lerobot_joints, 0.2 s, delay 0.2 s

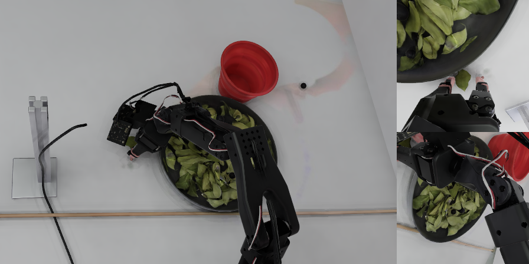R joints -18 51 -33 36 130, 267 117 17, 10 21 -97, -82 58 4, 33. Camera -32 257 753, 38 -30 -87, -12 -95 27
{"j1.pos": -18.2, "j2.pos": 50.6, "j3.pos": -33.2, "j4.pos": 35.7, "j5.pos": 130.3, "grip.pos": 29}

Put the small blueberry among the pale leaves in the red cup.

{"j1.pos": -12.9, "j2.pos": 19.6, "j3.pos": 2.4, "j4.pos": 31.2, "j5.pos": 124.2, "grip.pos": 24}
